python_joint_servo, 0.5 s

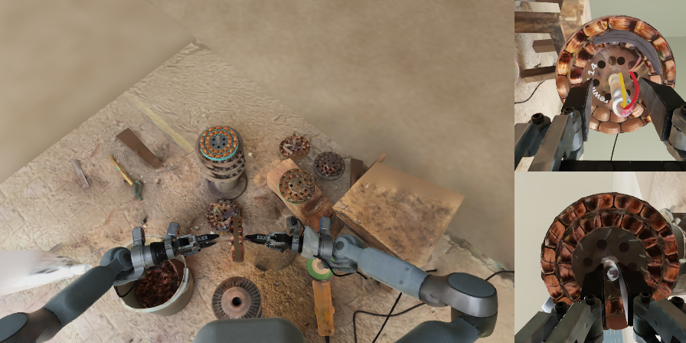R joints -10 35 -66 92 132 -27 -40, 409 8 391, 17 99 0, -1 0 -100, 13. L joints 21 -24 53 -87 -123 36 51, 411 105 390, 21 -98 0, 0 0 100, 40. Camera 38 -19 1558, 45 -1 -89, -4 -100 -1
right.servo_j([-0.174, 0.615, -1.149, 1.605, 2.300, -0.463, -0.694])
right.gripper.move(0.013)
left.servo_j([0.373, -0.426, 0.923, -1.518, -2.146, 0.624, 0.883])
left.gripper.move(0.040)

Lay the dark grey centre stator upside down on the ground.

right.gripper.move(0.000)
left.servo_j([0.302, -0.445, 1.018, -1.541, -2.186, 0.577, 0.864])
left.gripper.move(0.038)
